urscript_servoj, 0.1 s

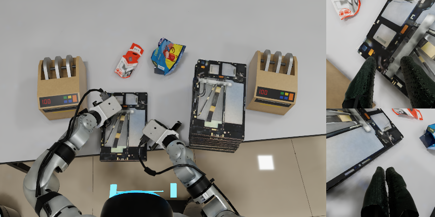R joints -18 0 28 -2 -24 42 18, 351 5 50, 75 42 -50, 64 -63 43, 0. L joints -60 59 -67 12 -34 33 -17, 405 159 51, 64 -25 -73, -72 -52 -46, 28. Camera 13 -7 944, 40 -2 -92, -2 -100 1
servoj([-0.3088, -0.0031, 0.4948, -0.0391, -0.4260, 0.7336, 0.3124]) # right
rq_move(255) # right
servoj([-1.0467, 1.0382, -1.1680, 0.2149, -0.5959, 0.5675, -0.2884]) # left
rq_move(157) # left

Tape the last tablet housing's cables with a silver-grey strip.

servoj([-0.9942, 0.9744, -0.9839, 0.2219, -0.7445, 0.7247, -0.2080]) # left
rq_move(155) # left
